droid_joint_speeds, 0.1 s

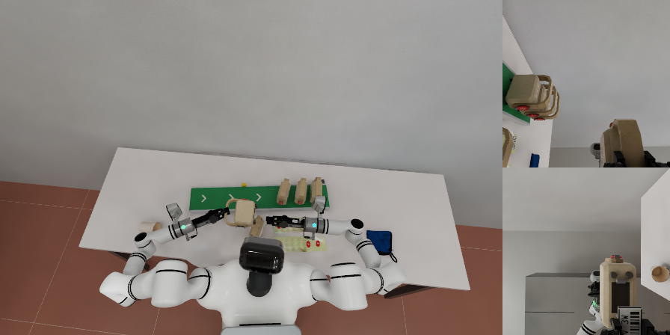R joints 8 91 -114 -76 143 73 -23, 258 -41 305, 10 99 -2, 0 -2 -100, 25. L joints 3 -87 112 72 -155 -71 33, 293 128 306, 40 -92 0, 0 -1 100, 22. Camera -120 2 1398, 49 2 -87, 1 -100 -2

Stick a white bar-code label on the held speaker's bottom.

[0.10, 0.06, -0.01, 0.13, 0.00, 0.01, 0.00, 0.71, 0.00, 0.00, 0.00, 0.00, 0.00, 0.00, 0.00, 1.00]
